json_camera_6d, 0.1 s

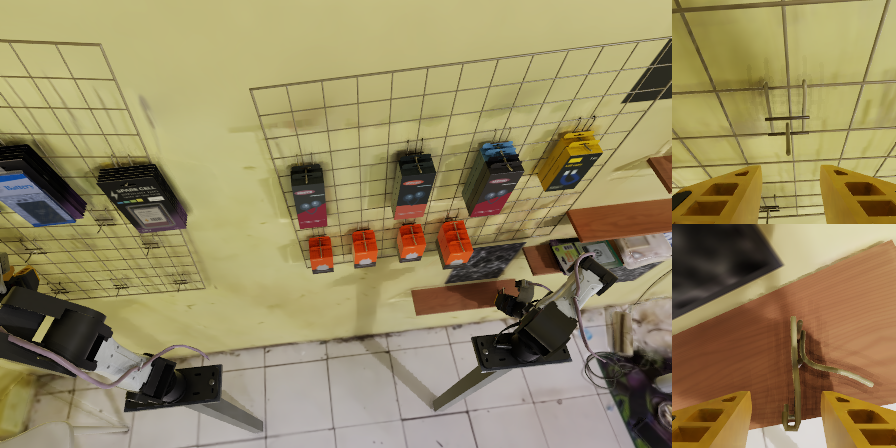R 599 270 1408, -18 -18 97, 94 27 22, 35. L -689 102 858, -15 -60 79, 98 -1 17, 29. Camera 1144, -2 -52 -85
{"right": {"position": [0.599, 0.270, 1.408], "rotation": [0.305, -0.945, -0.121, 0.935, 0.273, 0.224], "gripper": 0.035}, "left": {"position": [-0.689, 0.102, 0.858], "rotation": [0.094, -0.803, -0.588, 0.985, -0.011, 0.172], "gripper": 0.029}}

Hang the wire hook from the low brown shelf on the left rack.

{"right": {"position": [0.601, 0.269, 1.410], "rotation": [0.308, -0.944, -0.121, 0.936, 0.277, 0.217], "gripper": 0.035}, "left": {"position": [-0.689, 0.103, 0.858], "rotation": [0.086, -0.801, -0.592, 0.986, -0.016, 0.166], "gripper": 0.030}}
